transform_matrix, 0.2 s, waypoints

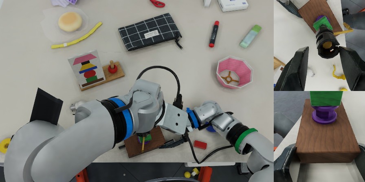R 233 -55 18, -18 91 -38, 98 19 0, 70. L 229 -8 161, 1 0 -100, -91 41 -1, 41. Camera 76 32 671, 43 -7 -90, -15 -99 0
right matrix: -0.068 0.982 -0.175 0.233 0.373 0.188 0.909 -0.055 0.925 -0.004 -0.379 0.018; gripper: 0.070
left matrix: -0.414 -0.910 0.015 0.229 -0.910 0.414 -0.002 -0.008 -0.004 -0.014 -1.000 0.161; gripper: 0.041

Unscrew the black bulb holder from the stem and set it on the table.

right matrix: -0.074 0.982 -0.173 0.234 0.367 0.189 0.911 -0.054 0.927 0.004 -0.375 0.020; gripper: 0.058
left matrix: -0.833 -0.554 0.017 0.226 -0.554 0.833 0.006 -0.010 -0.018 -0.004 -1.000 0.158; gripper: 0.042
